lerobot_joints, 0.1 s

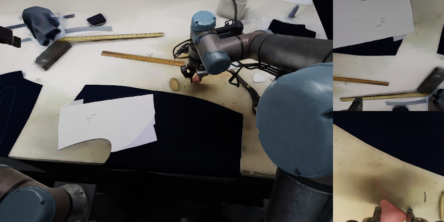R joints 109 -58 96 -127 -90 9, 560 -60 32, 0 -1 -100, -17 99 -1, 35. L joints 71 -126 112 -102 -81 -15, 375 442 428, 47 0 -88, 1 100 0, 88. Camera 69 -6 745, 41 8 -91, 8 -100 -6
{"right_j1.pos": 108.6, "right_j2.pos": -57.9, "right_j3.pos": 95.6, "right_j4.pos": -127.1, "right_j5.pos": -90.0, "right_j6.pos": 9.2, "right_grip.pos": 40, "left_j1.pos": 71.4, "left_j2.pos": -126.2, "left_j3.pos": 112.0, "left_j4.pos": -102.4, "left_j5.pos": -81.4, "left_j6.pos": -15.2, "left_grip.pos": 100}

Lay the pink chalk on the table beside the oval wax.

{"right_j1.pos": 108.6, "right_j2.pos": -57.5, "right_j3.pos": 96.1, "right_j4.pos": -128.0, "right_j5.pos": -90.0, "right_j6.pos": 9.1, "right_grip.pos": 0, "left_j1.pos": 71.4, "left_j2.pos": -126.2, "left_j3.pos": 112.0, "left_j4.pos": -102.4, "left_j5.pos": -81.4, "left_j6.pos": -15.2, "left_grip.pos": 100}
